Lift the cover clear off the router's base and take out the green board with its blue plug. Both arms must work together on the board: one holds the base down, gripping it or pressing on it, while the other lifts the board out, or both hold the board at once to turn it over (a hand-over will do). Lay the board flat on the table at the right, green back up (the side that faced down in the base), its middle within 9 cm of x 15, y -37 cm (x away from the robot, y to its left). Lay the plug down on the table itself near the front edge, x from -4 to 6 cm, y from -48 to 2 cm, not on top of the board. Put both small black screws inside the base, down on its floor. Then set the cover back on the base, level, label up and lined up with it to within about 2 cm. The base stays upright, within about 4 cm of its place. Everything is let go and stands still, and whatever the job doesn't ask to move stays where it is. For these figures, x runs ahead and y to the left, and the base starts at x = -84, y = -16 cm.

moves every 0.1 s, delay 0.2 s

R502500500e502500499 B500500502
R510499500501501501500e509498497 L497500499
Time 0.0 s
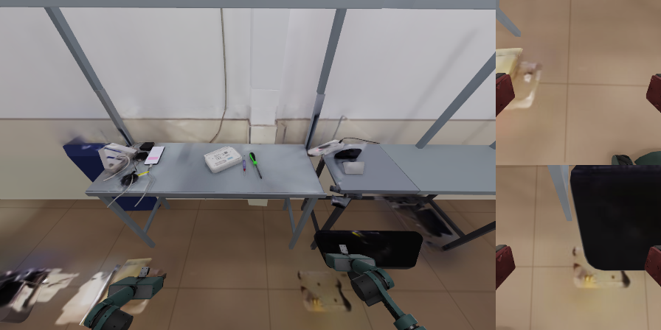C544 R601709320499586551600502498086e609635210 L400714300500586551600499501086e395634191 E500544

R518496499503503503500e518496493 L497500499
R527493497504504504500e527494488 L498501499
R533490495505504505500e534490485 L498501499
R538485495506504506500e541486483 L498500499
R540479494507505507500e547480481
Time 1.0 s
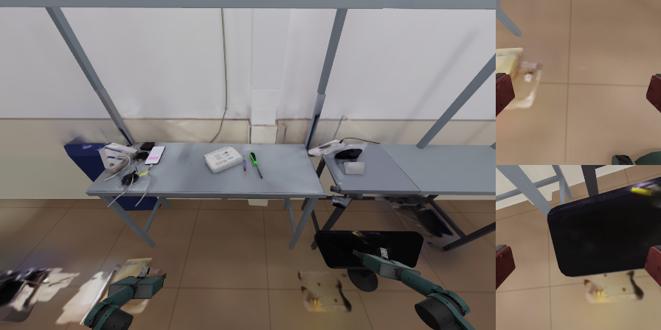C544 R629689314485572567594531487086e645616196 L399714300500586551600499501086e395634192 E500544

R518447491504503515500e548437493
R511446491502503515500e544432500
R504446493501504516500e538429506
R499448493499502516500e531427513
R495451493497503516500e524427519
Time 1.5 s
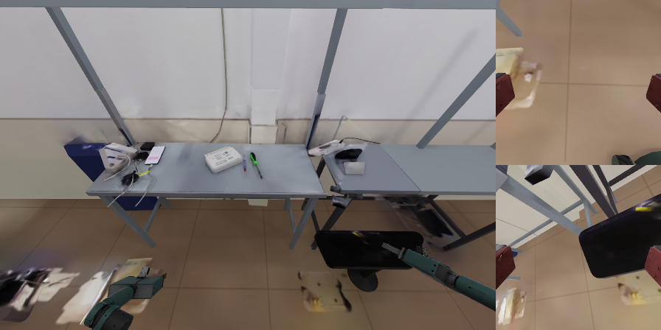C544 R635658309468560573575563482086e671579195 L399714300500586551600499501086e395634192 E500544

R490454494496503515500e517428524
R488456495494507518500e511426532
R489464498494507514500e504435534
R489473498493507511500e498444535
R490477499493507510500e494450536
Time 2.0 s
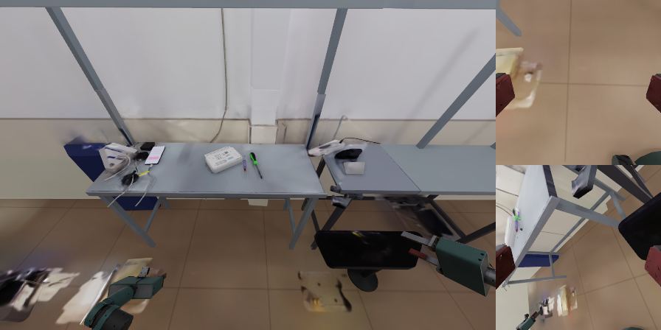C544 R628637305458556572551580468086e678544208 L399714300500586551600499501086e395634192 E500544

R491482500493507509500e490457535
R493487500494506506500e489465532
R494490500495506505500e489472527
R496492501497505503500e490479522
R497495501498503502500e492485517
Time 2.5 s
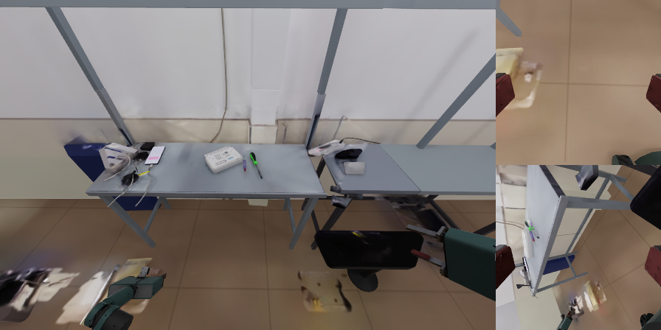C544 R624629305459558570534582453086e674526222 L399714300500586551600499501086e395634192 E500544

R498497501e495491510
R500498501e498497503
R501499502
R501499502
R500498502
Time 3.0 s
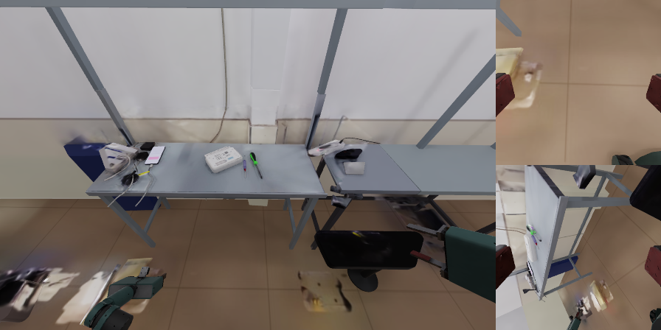C544 R623629304460559570531581450086e671520229 L399714300500586551600499501086e395634192 E500544

R500498502
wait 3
R500500501499499499500e498497503
R501502503498496496500e496493508
R501504506497492491500e492488515
R501505510495489487500e487483524
R499506513494485483500e481480531
R497507516493482480500e476479538
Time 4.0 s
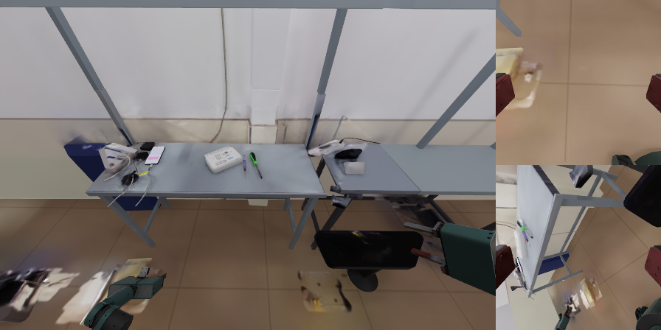C544 R624630307460567563545574450086e667516236 L399714300500586551600499501086e395634192 E500544

R493508520492480479500e470480543
R487508524492477477500e465483548
R480509527492476475500e459488552
R470510529493475476500e454494554
R458511530493475477500e450501553
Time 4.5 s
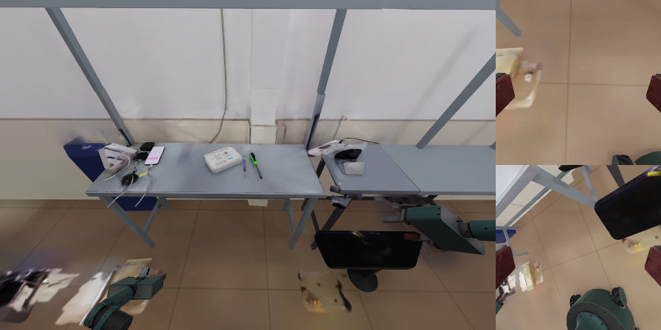C543 R619634318473589538587539470086e651508258 L399714300500586551600499501086e395634192 E500544

R446511529495474478500e447508551
R433511525496474481500e443514548
R422512518497476483500e441520544
R414512510498478486500e441525538
R410511501498479489500e443528531
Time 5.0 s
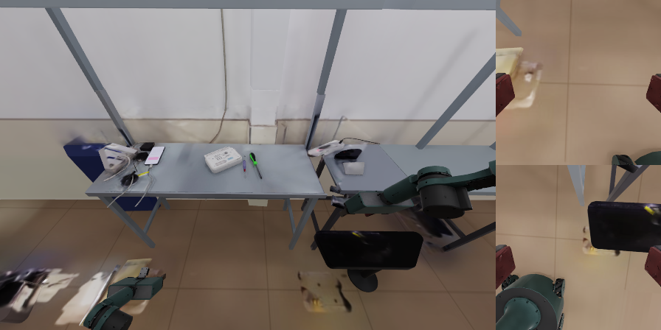C543 R588640332496597522599501513086e623512283 L399714299500586551600499501086e395634191 E500544

R410508492499482492500e446530524
R412505484499484495500e450530518
R419503478498487496500e453529513
R429500475498490497500e458526508
R440498475498491499500e465522504
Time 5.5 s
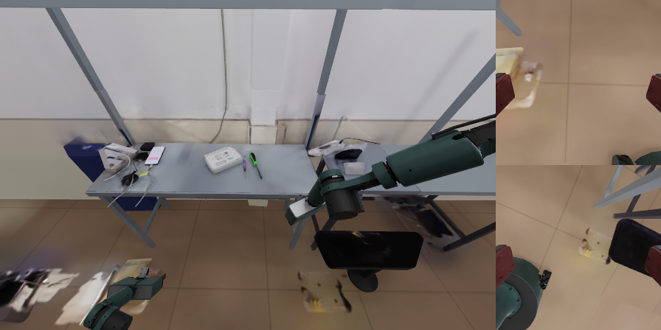C543 R542643328504598519589488544086e596526296 L399714299500586551600499501086e395634191 E500544

R452498478498493500500e473518502
R466497483499496500500e480514501
R482498490e489508500
R493500495e494503500
R498500499
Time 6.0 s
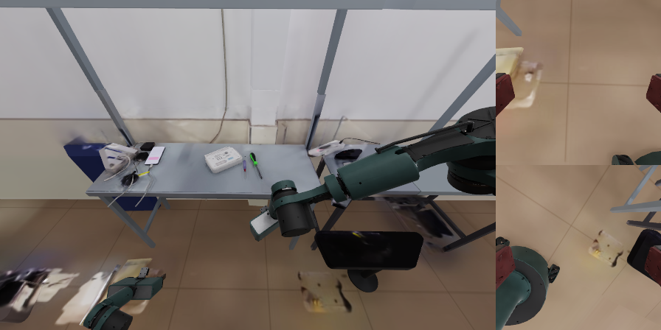C543 R520642318502598517583489554086e582535298 L399714299500586551600499501086e395634191 E500544

hold
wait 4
Le498500499
L497499501501501499500e493499499
L493497501501502499500e484497499
L489495502502503499500e475496499
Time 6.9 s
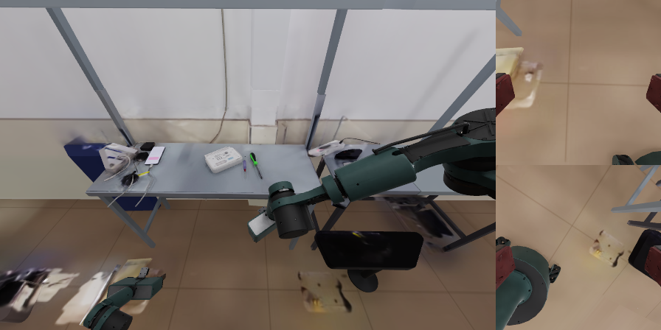C543 R520642317502598517583488554086e581535298 L399714300501586551600499500086e392633191 E500544

L486493503503505498500e469493499
L484491504503506497500e463491501
L482488505503506497500e457487503
L482484505503507496500e452483505
L483481506503508496500e449478508
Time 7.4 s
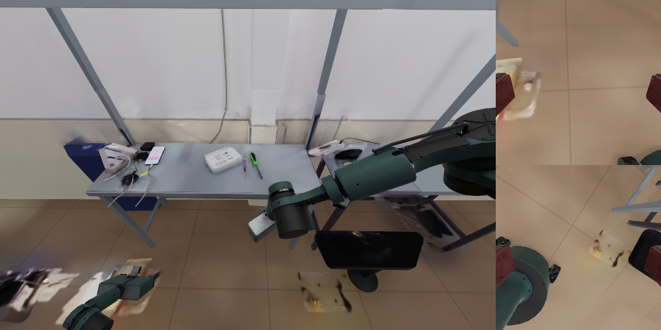C543 R520642317502598517583488554086e581535298 L390708302511582555599494490086e372627193 E500544

L484478507502508496500e448474511
L485474507502508495500e447468514
L489471507502508494500e448463517
L492469507501508494500e450459522
L495467507500508495500e454454526
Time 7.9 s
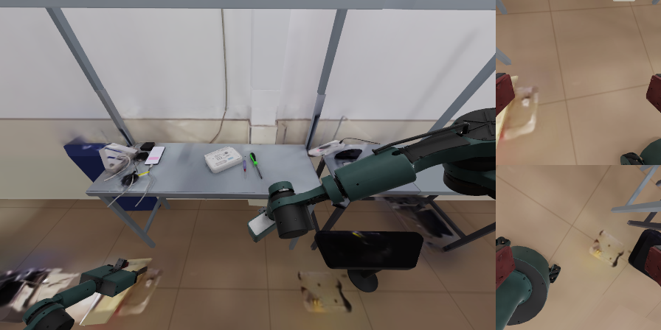C543 R520642317502598517583488554086e581535298 L384696306526578557596485476086e348613199 E500544

L498466506500508495500e458451530
L501467506499508494500e464449533
L504468505497507495500e470447536
L506468505497505495500e477446538
L508470505497505496500e484446539
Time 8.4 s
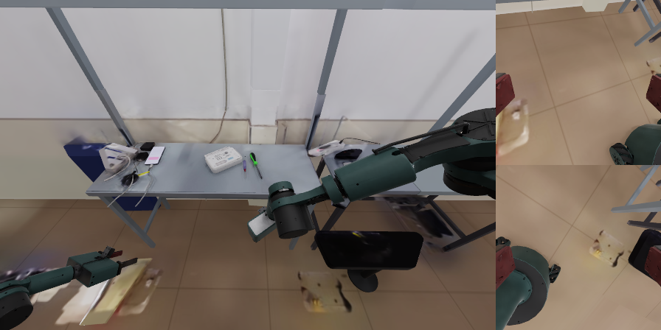C543 R520642317502598517583488554086e581535298 L384677310542575551589475463086e328588214 E500544

L510473503496504497500e490448540
L511475503495502497500e496451539
L511480502495502498500e502454539
L511482503496501499500e506456539
L513488498494500499500e509464534
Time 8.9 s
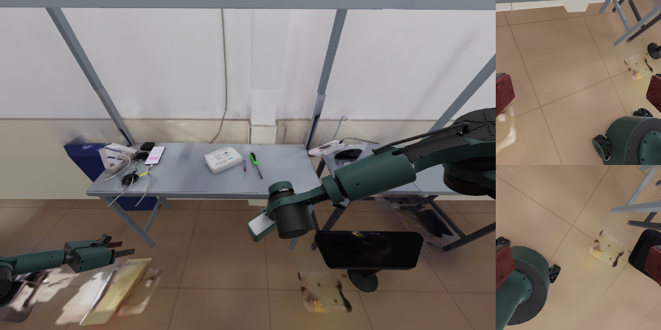C543 R520642317502598517583488554086e581535298 L389662313550574544585467459086e323562234 E500544

L510486502497501500500e511466530
L508489502498501501500e513471527
L506494500497499501500e513476524
L505495500e510484517
L504497500498500501500e505493507
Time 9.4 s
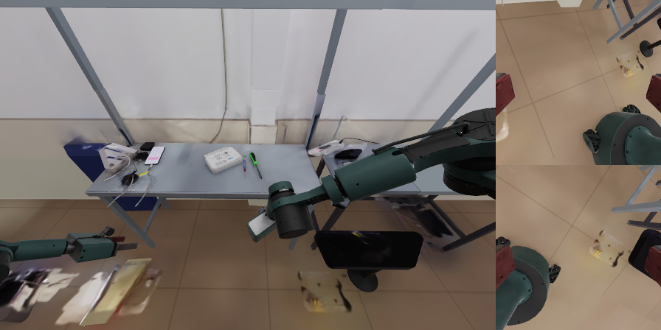C543 R520642317502598517583488554086e581535298 L395656313551577539585463462086e327544250 E500544

L502499500e504495505
Le502497503
hold
hold
hold
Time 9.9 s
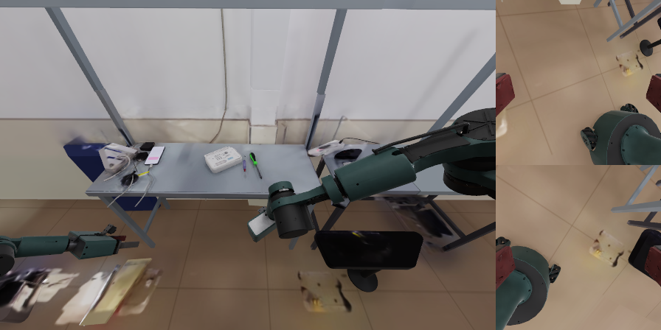C543 R520642317502598517583488554086e581535298 L396655313550578537585463463086e331539255 E500544

hold
L499500500499500501500e503496505
L496501503499502504500e507492509
L494501507498504507500e511489514
L492500510496505511500e517484519
L493499514496508514500e523481525
L498497517495509516500e529482529
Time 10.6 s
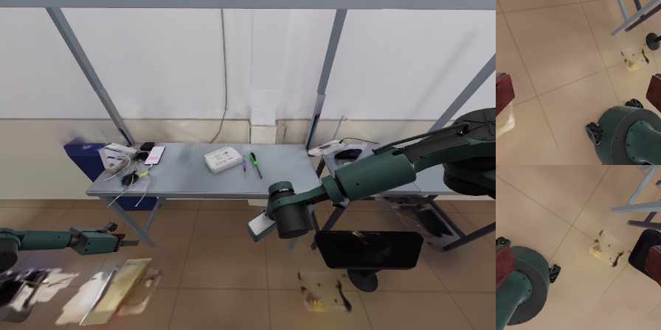C543 R520642317502598517583488554086e581535298 L393655316544584532587470461086e337534261 E500544

L506495519495511518500e529490525
L516493520495512518500e513508512
L529490522495514521500e519512517
L545489519494517524500e530516523
L563489512494518525500e533525525
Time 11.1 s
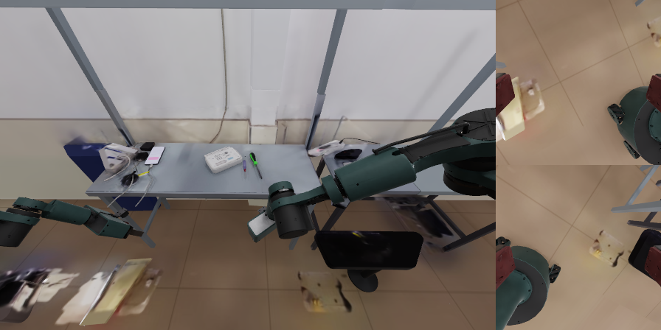C543 R520642317502598517583488554086e581535298 L397652325526594521587487452086e361520278 E500544

L580491502494519524500e533536526
L593492489494519524500e533546526
L603492476494519523500e536554526
L604493461495519518500e525564525
L583496452495515509500e484575526
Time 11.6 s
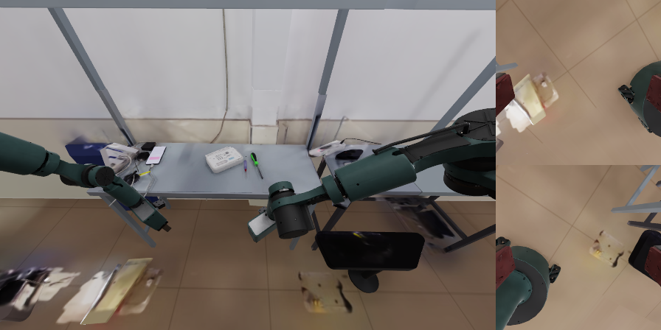C543 R519642317502598517583488554086e582535298 L433646325502600508575504434086e397514286 E500544

L566494450494510505500e456586534
L556492449494509504500e439595544
L546492452494507504500e428603555
L535493459495506503500e417610566
L523494469497504502500e406614577
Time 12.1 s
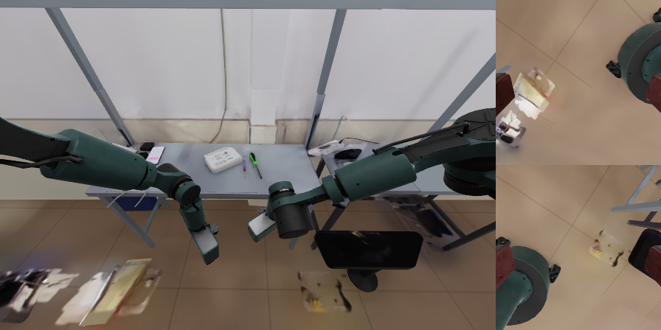C543 R520642317502598517583488554086e581535298 L470643298492600497558502419086e438511277 E500544

L512497481e397617585
L504500493e389619593
Le384620597
Le383620598
Le383620598
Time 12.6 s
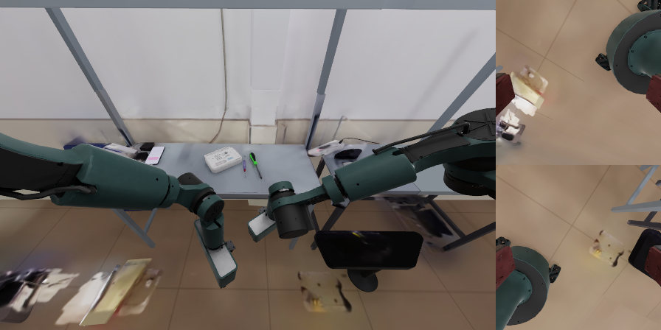C543 R520642317502598517583488554086e581535298 L477641289491599494555500417086e446510271 E500544

Le383620598
Le383620599
Le382620599
B505501500
B510502500
B514503500
B517504500
B518505500
B518506500
B518506500
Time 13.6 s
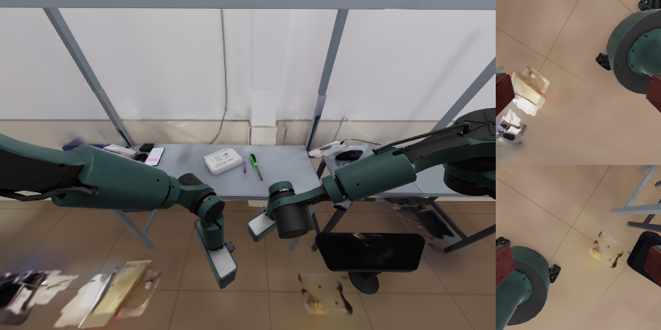C544 R520642317502598517583488554086e581535298 L477641288491599494555501417086e447509270 E500544

B518506500
B518505500
B518505500
B518505500
B518505500
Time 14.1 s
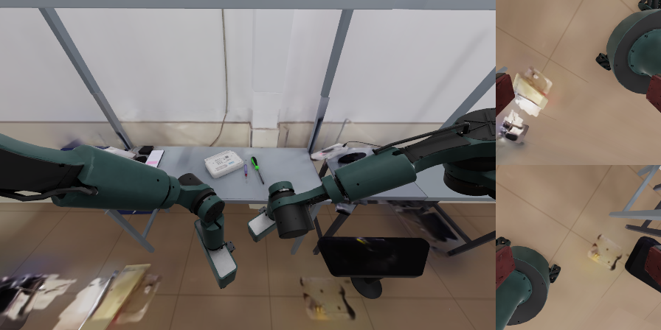C544 R519639318502598517583488554086e580532298 L476639289491599494555501416086e446507271 E500544

B517506501
B517506500
B517506500
B518505500
B518505500
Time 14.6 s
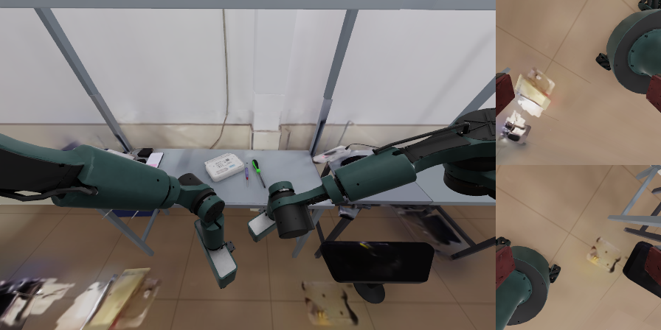C543 R518641318502598517583488555086e579534299 L475640289491599494556501417086e445508271 E500544

B518505500
B518505500
B518505500
B518505500
B518506500
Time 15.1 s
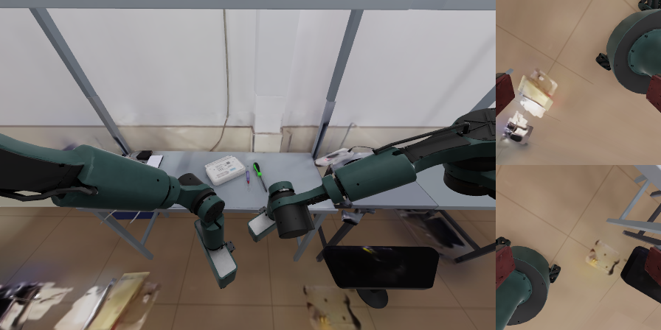C544 R518641318503598517584488553086e579534298 L475640290490599494554501416086e444508272 E500544

B518506500
B518506500
B517505500
B517505500
B517505500
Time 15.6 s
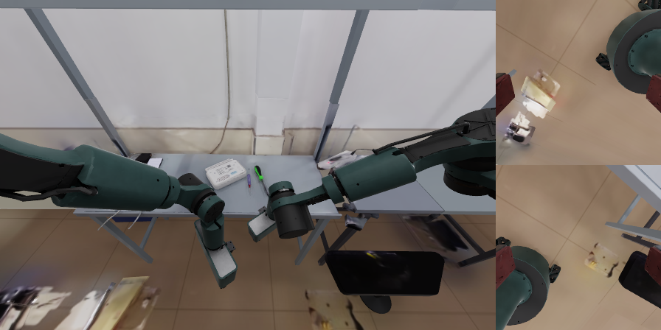C544 R514643316503598517584488553086e575536296 L471642288490599494554501416086e441511269 E500544

B518505500
B518506500
B518506500
B518506500
B518505500
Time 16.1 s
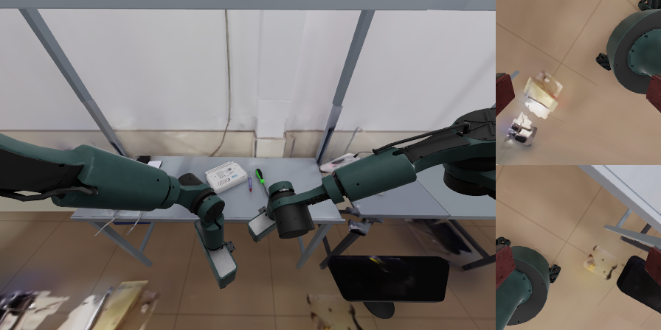C543 R520642317502598517584488554086e582535297 L477641289490599494555501416086e447509270 E500544

B518505500
B518505500
B518505500
B518505500
B518505500
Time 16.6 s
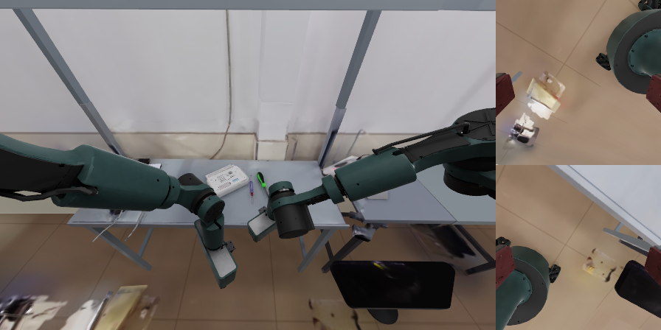C544 R520642317503598517584488554086e581535297 L477641289490599494555501416086e447510270 E500544

B517506500
B517506500
B517506500
B518505500
B518505500
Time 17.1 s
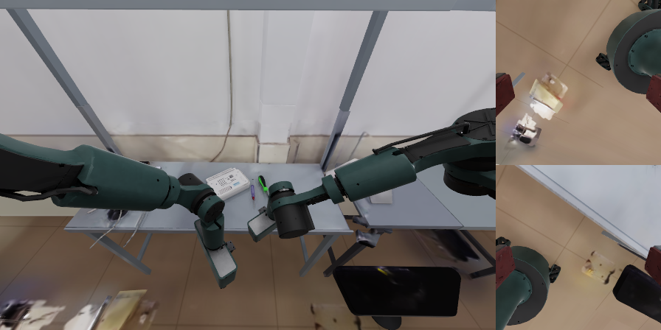C543 R518641318502598517583488555086e580534299 L476640289491599494556501417086e446508271 E500544

B518505500
B518505500
B518506500
B518506500
B518506500
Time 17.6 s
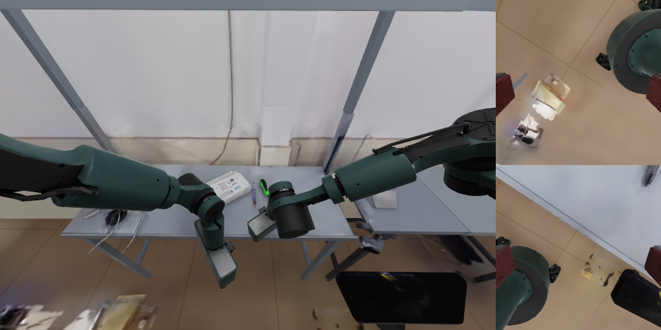C544 R518642316503598517584488552086e580535295 L475641288490599495553501416086e445510271 E500544

B518505500
B518505500
B518505500
B517505500
B517506500
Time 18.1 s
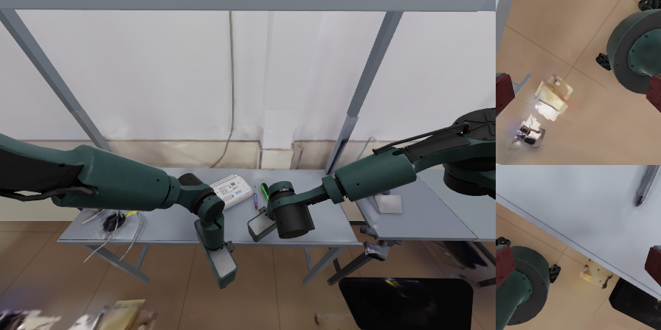C544 R519642317502598517584488554086e581535297 L476641288490599494555501416086e446510270 E500544

B517506500
B518506500
B518505500
B518505500
B518505500
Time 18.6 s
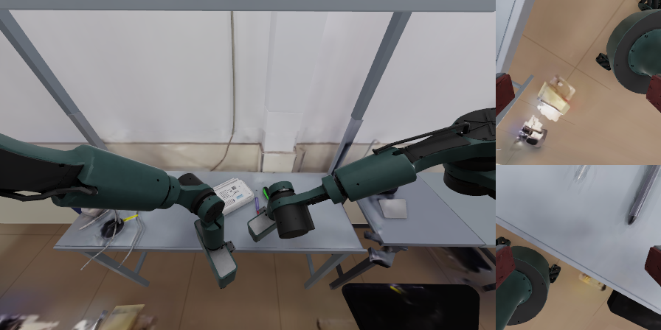C543 R515638318503598517584488552086e576531297 L471637290490599495553501415086e441506272 E500544

B518505500
B518505500
B518505500
B518506500
B518506500
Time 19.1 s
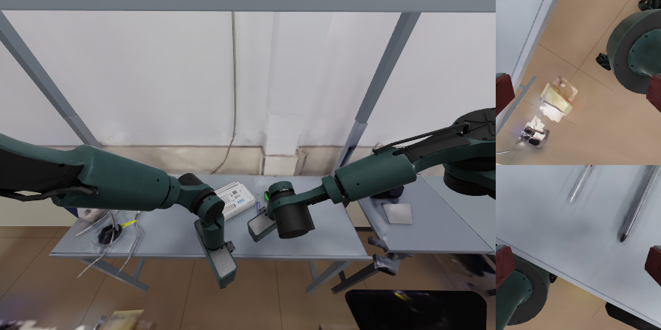C543 R520639316502598517583488554086e582532297 L477638288491599494555501417086e447506269 E500544

B518506500
B518505500
B518505500
B517505500
B517505500
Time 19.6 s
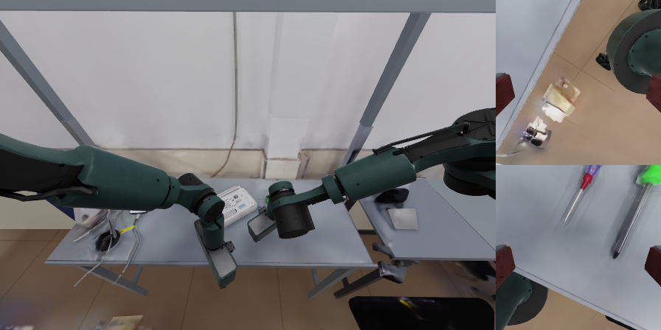C544 R518642317503598517584488554086e580535297 L476641289490599494555501416086e445509271 E500544

B517506500
B518506500
B518506500
B518505500
B518505500
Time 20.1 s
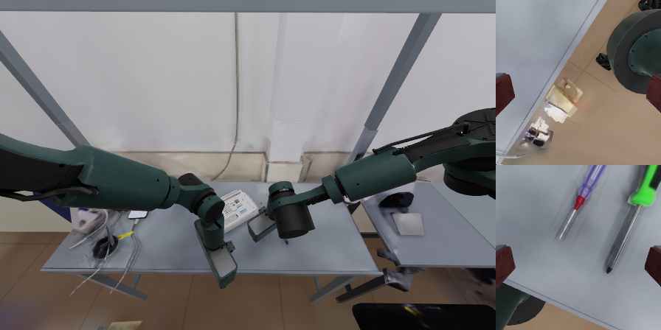C544 R517642319502598517583488554086e578535299 L474641290491599494555501417086e444510272 E500544

B518505500
B518505500
B518506500
B518506500
B518506500
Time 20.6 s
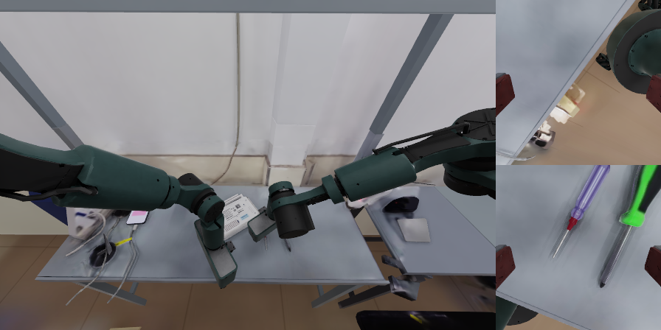C544 R519643318503598517584488553086e581536298 L476642289490599494554501416086e446510271 E500544

B518505500
B518505500
B517505500
B517505500
B517505500
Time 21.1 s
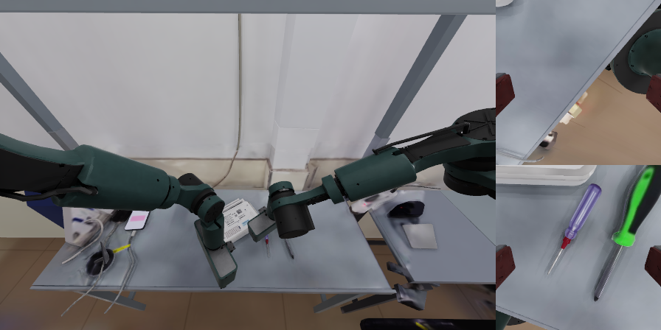C543 R515641313503598517584488553086e576534293 L472640285490599495554501416086e441508267 E500544

B518505500
B518506500
B518506500
B518506500
B518505500
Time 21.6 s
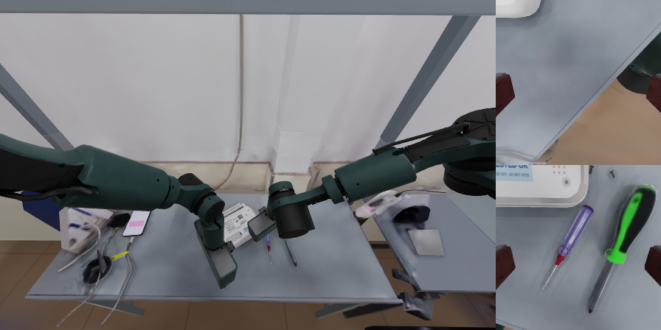C543 R521642319503598517584488553086e582535298 L478641290490599494554501416086e448510272 E500544

B518505500
B518505500
B518505500
B518506500
B518506500
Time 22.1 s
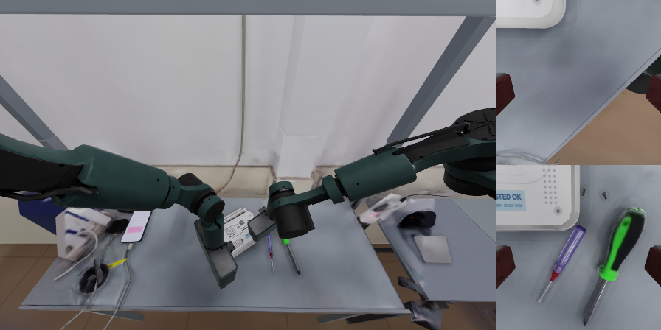C544 R521642320502598517584488554086e583535301 L479641292490599494555501416086e448509274 E500544

B518506500
B517505500
B517505500
B517505500
B518505500
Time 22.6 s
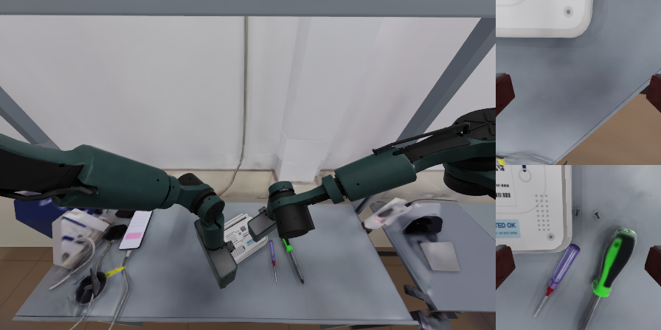C544 R517642317503598517584488553086e579535297 L474641289490599494554501416086e444510271 E500544

B518506500
B518506500
B518506500
B518505500
B518505500
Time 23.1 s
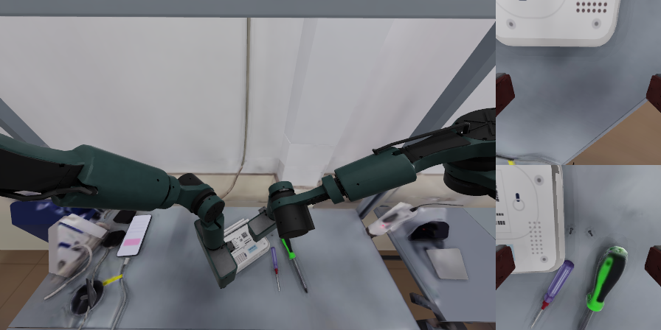C544 R518642321503598517584488553086e580535300 L476641292490599494554501416086e445509274 E500544

B513504500
B508503500
hold
hold
hold
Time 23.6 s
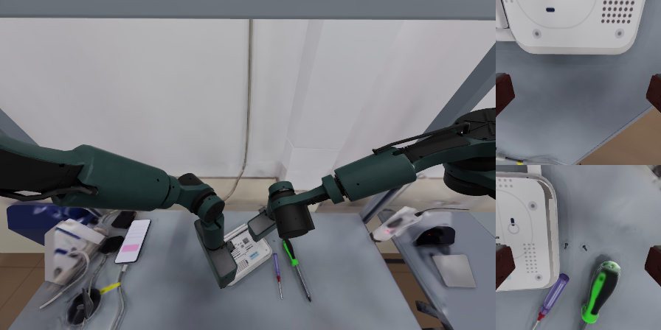C543 R521642316503598517585488552086e582535295 L478641289490599495553501415086e447510271 E500548

hold
E500612
E500612
E500565
E500515
hold
